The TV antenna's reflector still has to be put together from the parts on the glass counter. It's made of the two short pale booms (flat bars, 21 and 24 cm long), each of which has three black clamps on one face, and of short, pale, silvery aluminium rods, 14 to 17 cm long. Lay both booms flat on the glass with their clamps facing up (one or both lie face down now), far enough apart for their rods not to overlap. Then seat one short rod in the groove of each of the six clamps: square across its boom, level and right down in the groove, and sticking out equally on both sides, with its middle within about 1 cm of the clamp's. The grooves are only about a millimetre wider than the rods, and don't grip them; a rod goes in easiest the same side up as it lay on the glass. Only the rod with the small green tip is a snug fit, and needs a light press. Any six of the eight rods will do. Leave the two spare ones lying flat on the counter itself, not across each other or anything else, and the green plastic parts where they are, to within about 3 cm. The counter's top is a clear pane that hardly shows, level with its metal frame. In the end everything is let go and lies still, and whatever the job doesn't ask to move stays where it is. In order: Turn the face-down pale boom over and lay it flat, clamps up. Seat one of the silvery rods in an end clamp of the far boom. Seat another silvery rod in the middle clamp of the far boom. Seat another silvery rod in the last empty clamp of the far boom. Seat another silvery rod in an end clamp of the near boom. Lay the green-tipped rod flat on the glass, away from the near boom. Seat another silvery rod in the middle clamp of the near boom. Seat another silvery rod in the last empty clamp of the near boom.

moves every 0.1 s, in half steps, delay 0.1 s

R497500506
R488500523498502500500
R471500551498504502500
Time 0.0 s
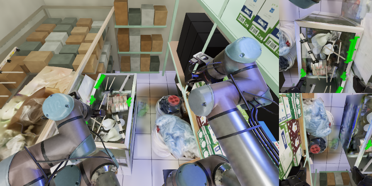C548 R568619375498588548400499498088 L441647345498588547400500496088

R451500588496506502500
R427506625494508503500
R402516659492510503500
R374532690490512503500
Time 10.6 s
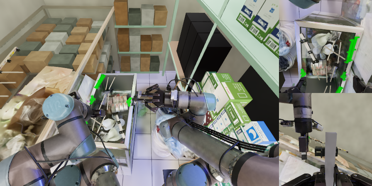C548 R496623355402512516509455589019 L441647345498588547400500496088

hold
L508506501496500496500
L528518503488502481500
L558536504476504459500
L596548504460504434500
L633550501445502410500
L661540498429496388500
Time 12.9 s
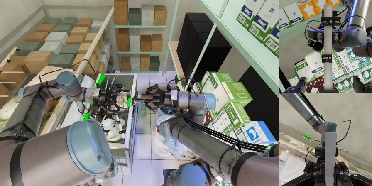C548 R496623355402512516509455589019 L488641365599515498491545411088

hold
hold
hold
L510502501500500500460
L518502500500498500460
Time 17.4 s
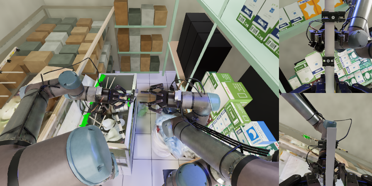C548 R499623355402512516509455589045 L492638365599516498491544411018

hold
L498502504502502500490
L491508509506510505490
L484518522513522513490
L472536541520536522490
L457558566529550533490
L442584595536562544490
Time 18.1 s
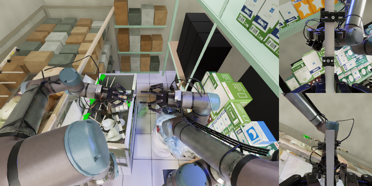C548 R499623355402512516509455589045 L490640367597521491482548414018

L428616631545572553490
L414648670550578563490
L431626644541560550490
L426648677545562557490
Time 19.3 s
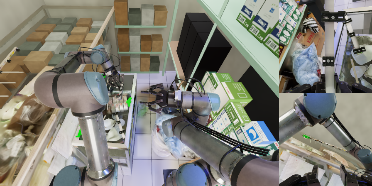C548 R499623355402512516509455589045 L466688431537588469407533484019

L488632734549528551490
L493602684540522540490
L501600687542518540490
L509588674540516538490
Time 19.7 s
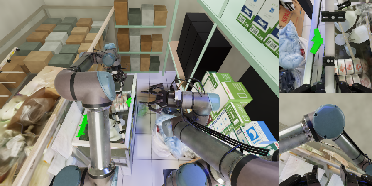C548 R499623355402512516509455589045 L465702456516597483401516499019

L512578658537514534490
L513562626529510527490
L510542583520506518490
L507528549511504511490
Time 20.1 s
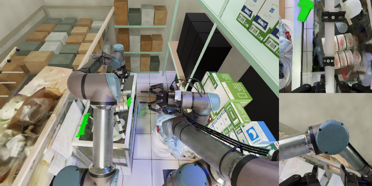C548 R499623355402512516509455589045 L466710474503600497400503506019

L506516525505502507490
L505510511
L504508504
L502506502
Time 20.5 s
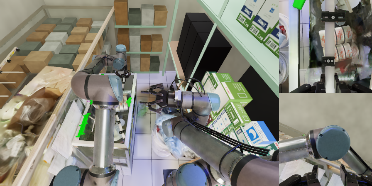C548 R499623355402512516509455589045 L466712477500600500400500506019

L502506500
hold
hold
hold
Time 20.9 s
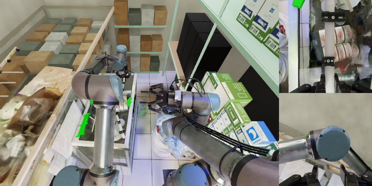C548 R499623355402512516509455589045 L466713477500600500400500507019

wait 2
L500510498
L500520500
L500530500
L500538500
L500530500
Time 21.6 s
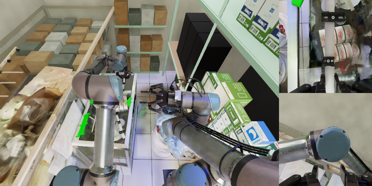C548 R499623355402512516509455589045 L466715477500600500400500507019

L500532500
L500530500
L500528498
L500522498
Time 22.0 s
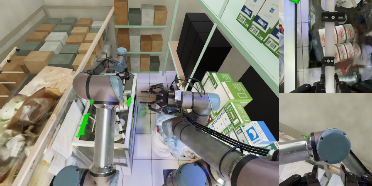C548 R499623355402512516509455589045 L466719477500600500400500507019

L500518498
L500512500
L500508500
L500504500500502500518
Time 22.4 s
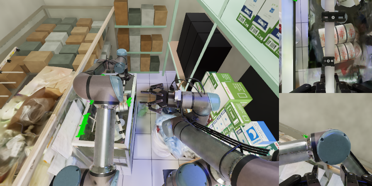C548 R499623355402512516509455589045 L466721477500600500400500507019

L500502500500502500518
L500502500500502500518
L500502500500500500518
L500502500500500500515
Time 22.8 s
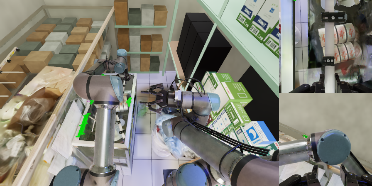C548 R499623355402512516509455589045 L466721477500600500400500507037

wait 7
L500488500
L500476500
L500466500
L500454500
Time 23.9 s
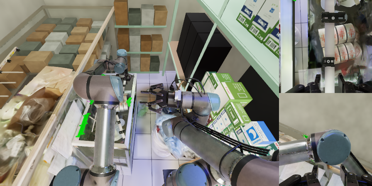C548 R499623355402512516509455589045 L466721476500600499400500507036

L500446502
L500446502
L500456502
L500468502
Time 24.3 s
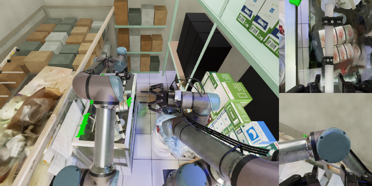C548 R499623355402512516509455589045 L466715476500600499400500507036

L500478502
L500484502
L500488504
L500490504
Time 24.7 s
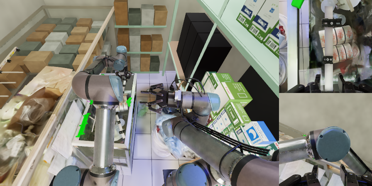C548 R499623355402512516509455589045 L466714476500600499400500507036

L500490504
L500494502
L500496500
hold
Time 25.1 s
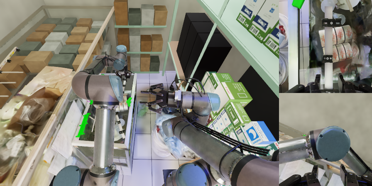C548 R499623355402512516509455589045 L466713477500600500400500507036

hold
hold
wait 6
L496492500
L486468495502498498500
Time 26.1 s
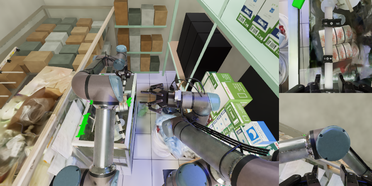C548 R499623355402512516509455589045 L466712477500600500400500507036

L471430487502496496500
L450380473505494494500
L430334457507490493500
L412290435509488491500
L399254407511486489500
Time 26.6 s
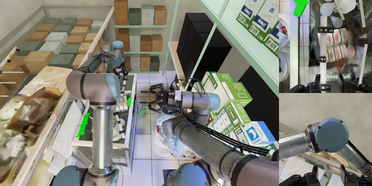C548 R499623355402512516509455589045 L460697473502600502400502504036

L419302422509488493500
L414284397509488491500
L411270370511486491500
L429316390509488493500
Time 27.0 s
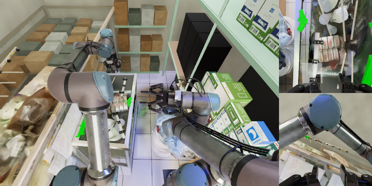C548 R499623355402512516509455589045 L449670462506600506400506499036

L424294358511486491500
L425282326513484489500
L440326353511488491500
L444314317513486491500
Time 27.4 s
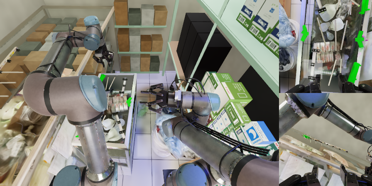C548 R499623355402512516509455589045 L439645445509599512401510493036

L451314288513484491500
L465354326511488493500
L472352296513486491500
L484362275515484491500
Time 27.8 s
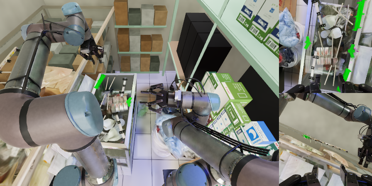C548 R499623355402512516509455589045 L434624423511598517402514488036

L492394318513486493500
L505400295515486493500
L518414285515484493500
L531426268517484494500
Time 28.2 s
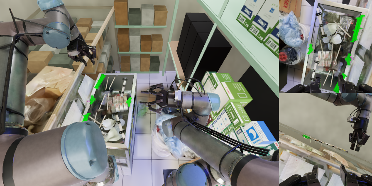C548 R499623355402512516509455589045 L433610398513596524403517483036

L544442263517484494500
L553462274517484496500
L559480295517486496500
L558496323514486497500
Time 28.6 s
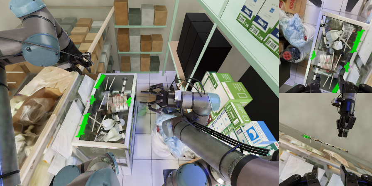C548 R499623355402512516509455589045 L438603370513594532405521478036

L555506353512488497500
L546512386510490497500
L534512421506494499500
L523508450
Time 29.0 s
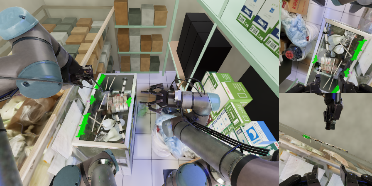C548 R499623355402512516509455589045 L444603353513592537406523475036

L513506473
L507502487
L503502492
L502500496
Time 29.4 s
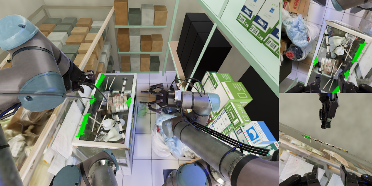C548 R499623355402512516509455589045 L446604350513592538406523475036

hold
hold
R497500506498500500500
R492498523492502497500
R481498550482504496500
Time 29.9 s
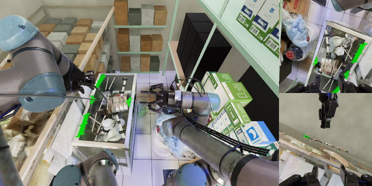C548 R499623355402513516509455589045 L446604349513592538406524474036

R469496587470508495500
R453498624459514492500
R440504659447518491500
R425512689437524488500
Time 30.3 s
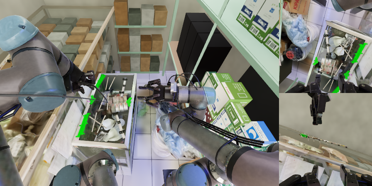C548 R495623366403518518512467594045 L446604349513592538406524474036

R410522714427528485500
R398538735419532482500
R417534683435526485500
R410548692431530483500
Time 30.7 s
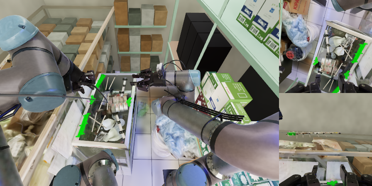C548 R484625392407530522522496598045 L446604349513592538406524474036

R402564699426534478500
R385586720416542473500
R408574676434534477500
R400592679430538475500
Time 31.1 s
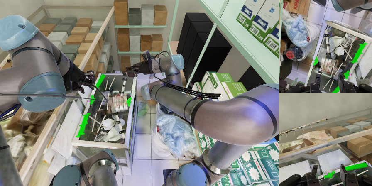C548 R473633416414545523536523590045 L446604349513592538406524474036

R396610678427544470500
R385634687419552464500
R407612645437542469500
R406628639435546465500
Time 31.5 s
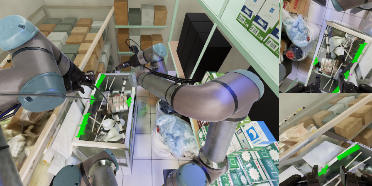C548 R460646438425562521555543572045 L446604349513592538406524474036

R406642631438550462500
R403662629434556455500
R403680621435560449500
R411688606439562446500
